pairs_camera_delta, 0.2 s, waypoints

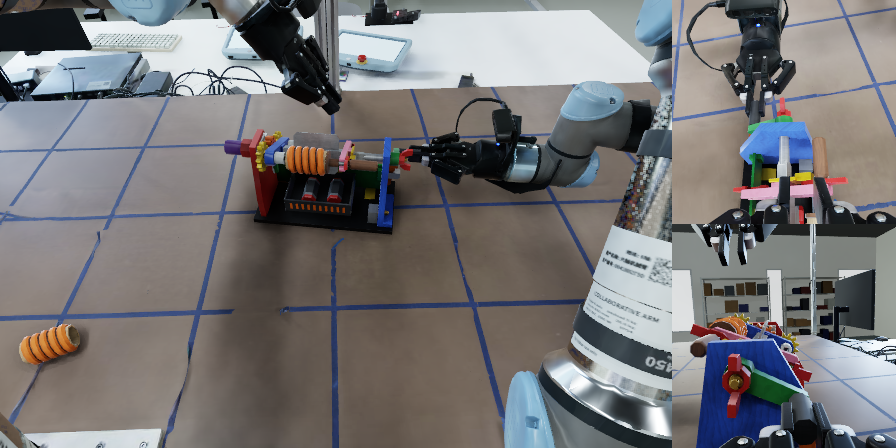R 156 -138 754, -99 -10 11, 15 -74 65, 17. L -7 -195 613, 61 55 57, -15 79 -60, 19. Camera 612, -2 -65 -76

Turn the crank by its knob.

R: position x=-2 y=-29 z=-32 rotation rx=+0.3 ry=+0.0 rz=+0.0 grip=-17 | L: position x=+0 y=+0 z=+0 rotation rx=+0.0 ry=-0.1 rz=-0.1 grip=+1
